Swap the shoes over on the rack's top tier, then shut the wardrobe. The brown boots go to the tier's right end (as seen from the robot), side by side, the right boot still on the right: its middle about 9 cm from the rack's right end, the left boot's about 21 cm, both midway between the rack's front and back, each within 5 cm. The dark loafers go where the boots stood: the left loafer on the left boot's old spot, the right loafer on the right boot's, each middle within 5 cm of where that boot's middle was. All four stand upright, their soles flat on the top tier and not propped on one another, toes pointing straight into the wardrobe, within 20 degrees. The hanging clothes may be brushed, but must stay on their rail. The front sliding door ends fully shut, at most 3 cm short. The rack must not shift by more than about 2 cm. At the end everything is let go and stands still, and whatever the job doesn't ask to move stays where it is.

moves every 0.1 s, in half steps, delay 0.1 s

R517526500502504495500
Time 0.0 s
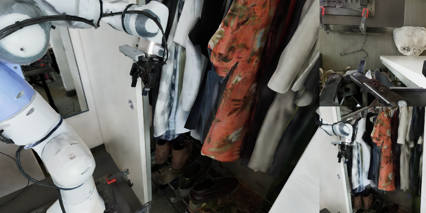C533 R477598422471595484442496581085e424519339

R532552501505508490500
R547574501506512485500
R541560496504510488500
R545562495504510488500
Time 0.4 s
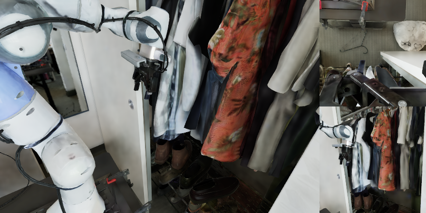C533 R480605423474596487444496582085e424519339

R549566496506512485500
R558576497507514483500
R544558493504512486500
R545560495504512486500
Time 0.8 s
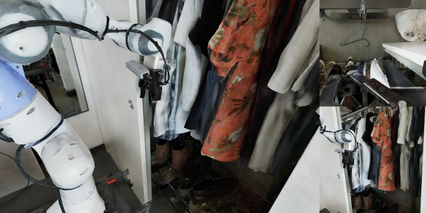C533 R486615423479597491447496585085e425519340

R549564496505512483500
R558574497504514482500
R545558495504512486500
R545562495504512486500
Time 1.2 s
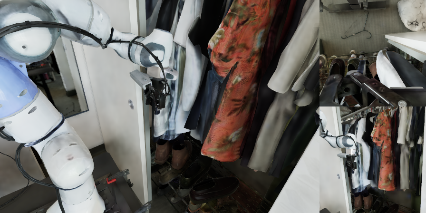C533 R492624423485599495451497587085e427519342

R549564500505514483500
R557576499506514481500
R544558498504512486500
R544562498504512486491
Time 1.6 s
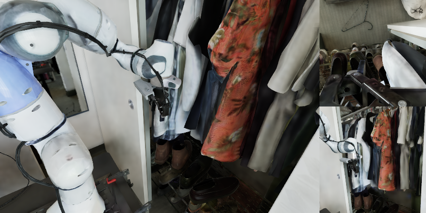C533 R498634424491600499456497590085e430519344

R547566501505514483491
R554576502506514481493
R540558501504510486500
R541562503504512486491
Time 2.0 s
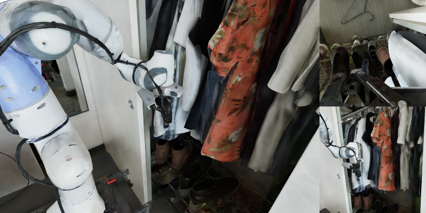C533 R504643424498600502461498592075e434519348

R545566508505514483491
R551576508506516481492
R538562506504512486500
R539566508506512487491
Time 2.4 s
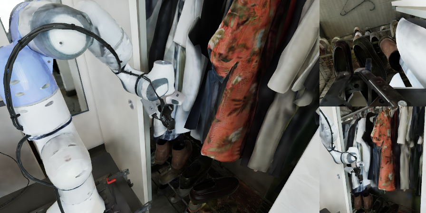C533 R510653425506600504466498594066e440520352

R544568510507512485491
R550578510509514482491
R536562507506512487500
R536566511507512489491
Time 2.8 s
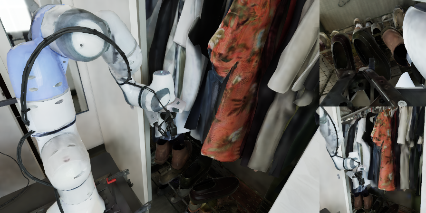C533 R516663426514599506471498596057e449523357

R540570518508512487491
R548574522509514484493
R545586533509514484500
R542590542507514485500
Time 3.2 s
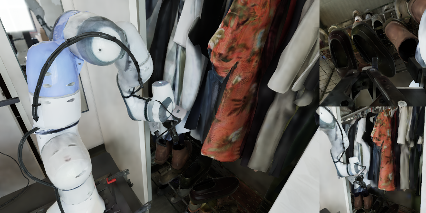C533 R521672426521597509476496597048e457527363

R539588550508512487500
R532564544505508490500
R526554544504506492500
R523542541504506492500
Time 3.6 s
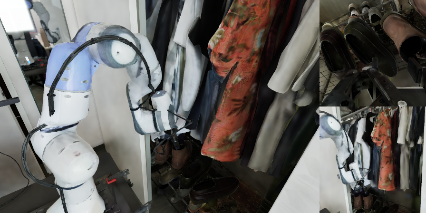C533 R524684431527596510481495598048e463534375

R520536540504504492500
R519532536504504492500
R517528532504502492500
R516524526502502493500
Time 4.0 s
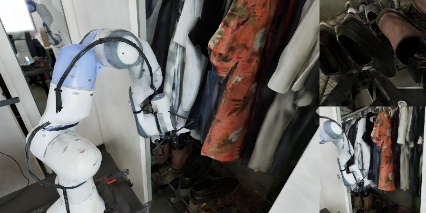C533 R525689435529595511484494598048e463539383

R514520523502502495500
R514518523
R514516521
R514514521502502495500
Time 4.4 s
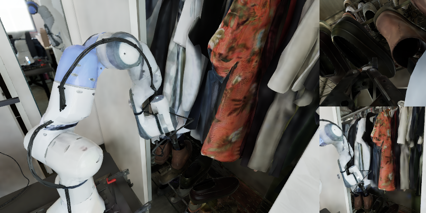C533 R525692437531595510485494599048e463542388

R512510517
R509506514
R508504512
R510500509
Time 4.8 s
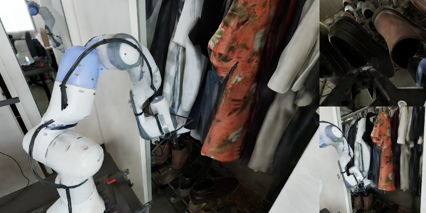C533 R526694439532594510485494599048e462544390

R509500507
R509498507
R506500506
R504500505
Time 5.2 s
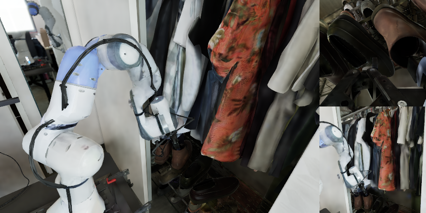C533 R527694439532594511485494599048e462544391

hold
hold
hold
hold
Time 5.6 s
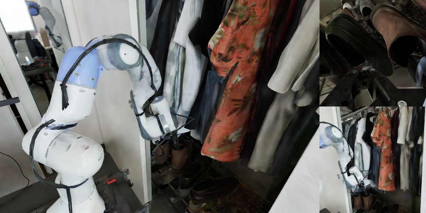C533 R527694440533594511485493599048e462545392

hold
R501530502500502500500
R501560504500506500500
R505584507500508500500
R508598510500508500500
R515594512
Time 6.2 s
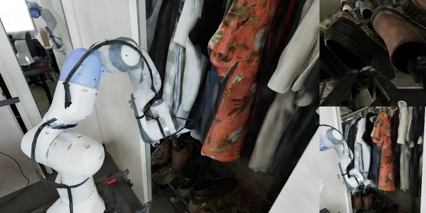C533 R527700440533594511487493599048e462550396

R519586512
R518560511
R516536509
R511516507502502499460
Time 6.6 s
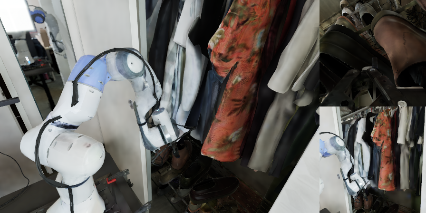C533 R528712440533594510488494599048e463560404

R508504506502502499460
R505500502502502499460
R503500501502502499463
R502500499500504500472
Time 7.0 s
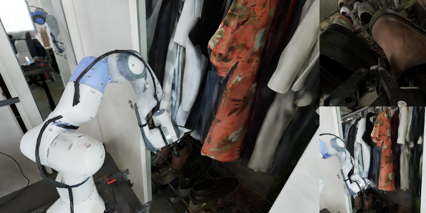C533 R529713442533594511488493599023e463563405

R501504496498502501482
R495504498498500501488
R496504495498502501487
R496504495498502501487
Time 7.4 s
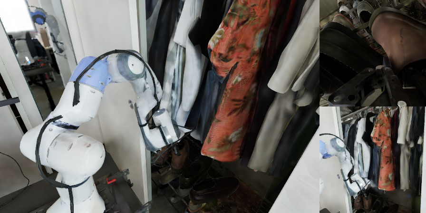C533 R529713442534594511489493599012e463563405

R496504495
R496504495
R496504495
R496504495
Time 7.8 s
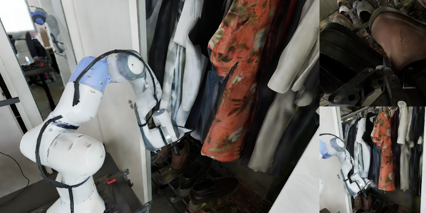C533 R529713442534594511489493599012e463562405

R495480493
R495454491
R492422484
R492388477
R495352474
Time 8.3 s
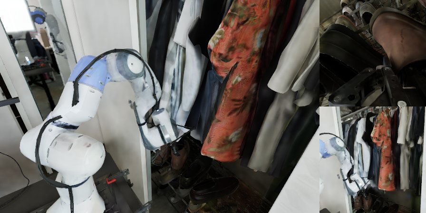C533 R528712440534594508490495599012e462560404

R496326476506498500490
R500348487511496500490
R495340485510496499490
R493338479510496499490
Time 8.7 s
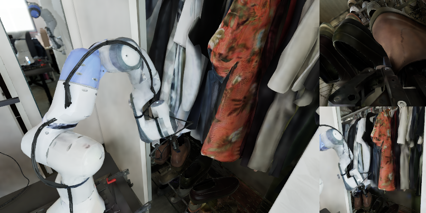C533 R528698436533594506491497600012e461547394

R493366486508496499490
R496392495510496499490
R501418504509496497490
R505438509509496497490
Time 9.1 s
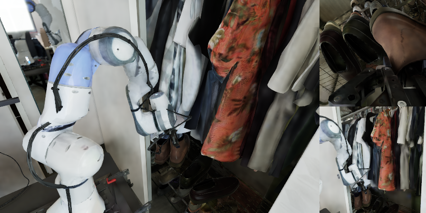C533 R526687432532595506491497600012e460538384

R508448512509496497490
R512450515509496497490
R513450514509496497490
R511458513508498497490
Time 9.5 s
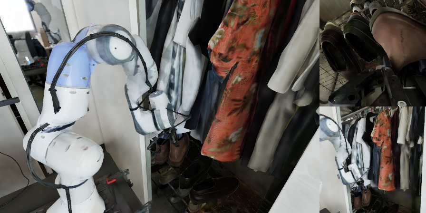C533 R526684432532594507490496599012e459536381

R507470508506498498490
R501486504
hold
R498508501
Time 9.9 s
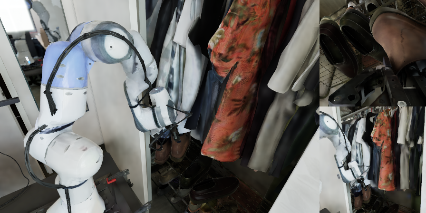C533 R527678434533594511490492599012e458533377

R498510501
R503508503
R505508502
R505506502
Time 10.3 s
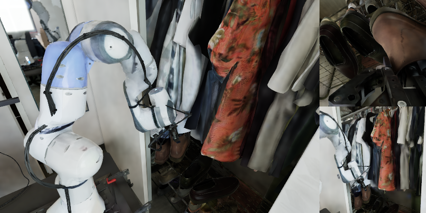C533 R526679433533594511489493599012e458533377

R505506502
R505506502
R506504504
R506504504
R506502506
R506500504
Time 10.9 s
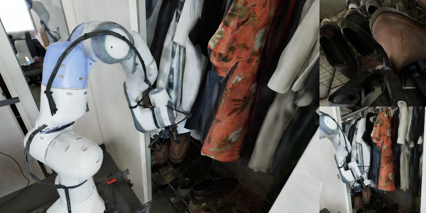C533 R526680433533594510489493599012e458533377

R503500503
hold
hold
hold
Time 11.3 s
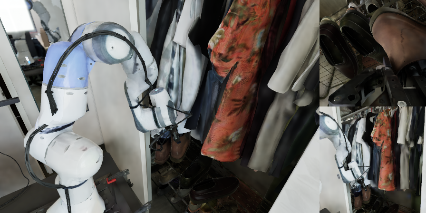C533 R527680434533594510489493599012e459534378

hold
R502498470500506500490
R504496439500512500490
R505496411500518500490
R497494425500514500490
R495490425503514501490
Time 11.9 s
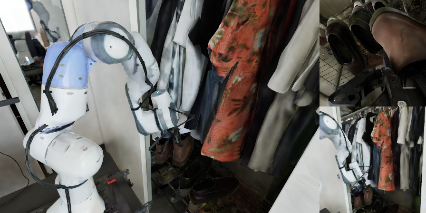C533 R530680426534594507495495600012e459533377

R498486427504514501490
R501482417504516501490
R497482436504512501490
R503482435505512502490
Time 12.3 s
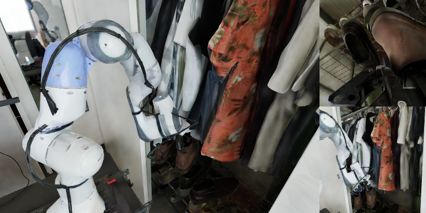C533 R533681414535594504502495600012e459533376

R509482435505512502490
R519482426505512502490
R515484440505510502490
R522484435505508502490
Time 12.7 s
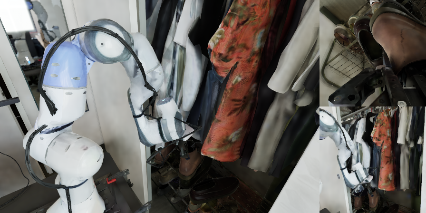C533 R537681405535594501509495599012e460532373

R526484434504508501490
R534484427504508501490
R525484443504506501490
R528486440505508502490
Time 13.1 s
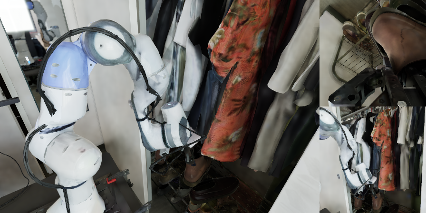C533 R542680394535594499515495599012e463532370

R533486438505508502490
R540486431505510502490
R533484448504506501490
R537484449504506499490
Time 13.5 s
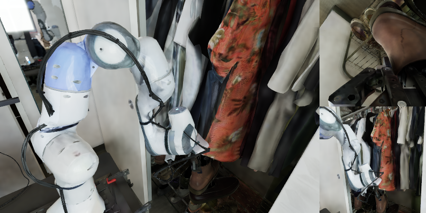C533 R548681384534594497521495598012e467532366

R542484450504506499490
R550486442504508499490
R540488456504506499490
R548490454504508499490
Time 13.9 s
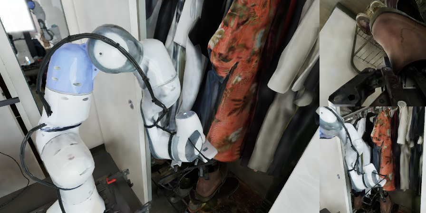C533 R555680375534594496525494597012e471533361

R555494458503508501490
R565496454503508501490
R579500453501510502490
R586502455498510501490
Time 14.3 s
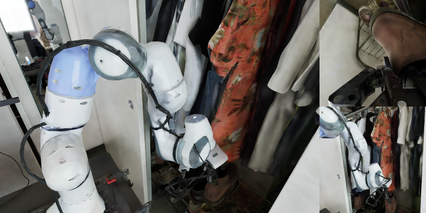C533 R563678367535594496530493595012e474534356

R590506460499510503490
R591518470499510503490
R591528477499510503490
R583534484499508503490
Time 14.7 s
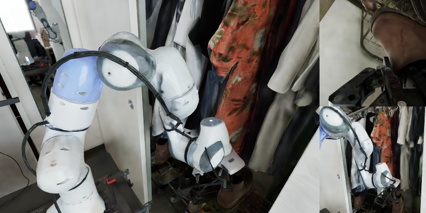C533 R576678360535593493537493593012e480537352

R576552488499508504490
R571568490501508504490
R559570494501506504490
R549584496501506504490
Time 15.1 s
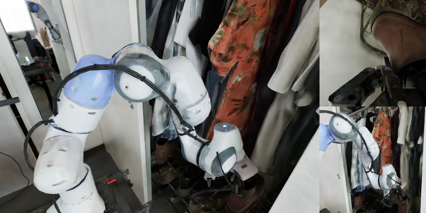C533 R587684357534593491542493591012e488544351

R540592499
R532590501501504502490
R525586504
R521578505
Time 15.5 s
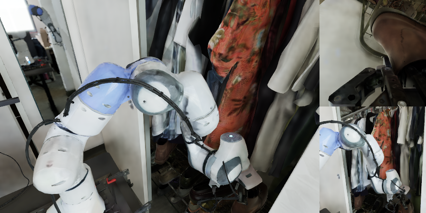C533 R592695355532594490544494590012e495554353

R518566504
R516554503
R512538504
R510530505
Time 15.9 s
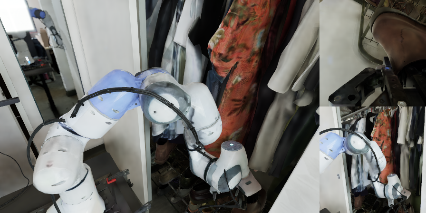C533 R593704355532594490544495590012e500561354

R506526506
R504526505
R504526505
R502526506
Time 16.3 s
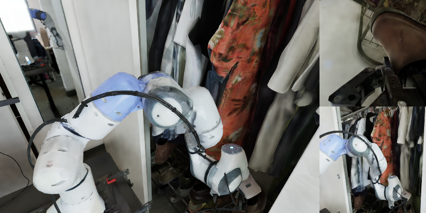C533 R594708355532594490544494590012e502564354

R502526506
R502522506
R502516506
R502510506
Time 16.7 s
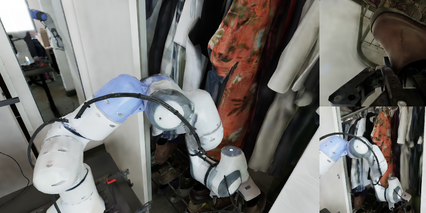C533 R594710355532594491544494590012e503566354

R500506506
R499504504
R498506505
R497506503
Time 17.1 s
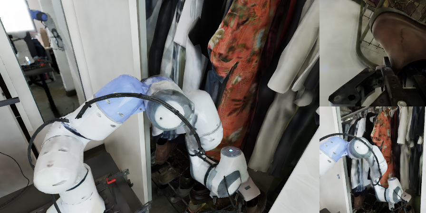C533 R595711356533594491544494589012e503567355

R496504501
hold
hold
R499498496
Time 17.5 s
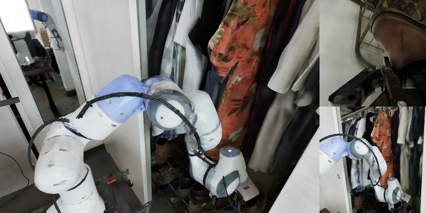C533 R595712356533594490544493589012e503568356

hold
hold
hold
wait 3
R498498501500502500518
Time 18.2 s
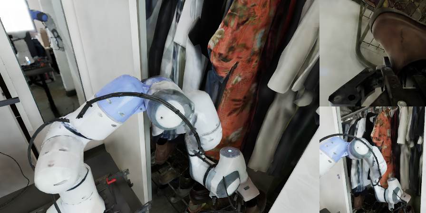C533 R595712356533594490545493589012e503568356

R498498501500502500518
R498498501500502500518
R491504499498500505511
R486510496498500505500
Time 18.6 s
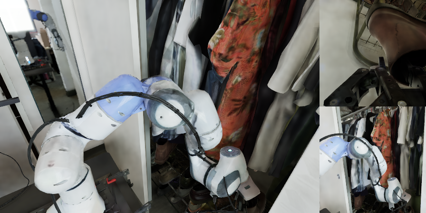C533 R596710357535593491545491589029e503567356

R483514495496500508500
R483514495496500508500
R488512496498500505500
R492508501
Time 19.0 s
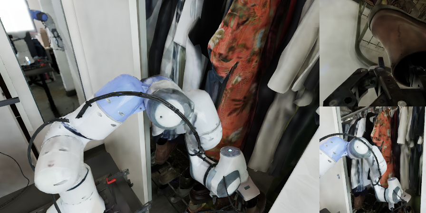C533 R595711356534594490546493589030e503567356

R497506503
R499504503
hold
R496470499
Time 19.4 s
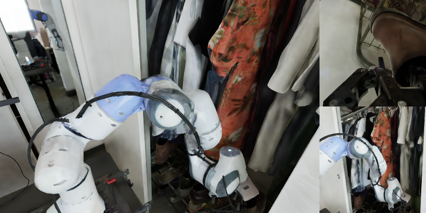C533 R594711356533594490546493589030e502567356

R489438500
R472418497498490501500
R451406494496482501500
R429412491494472502500
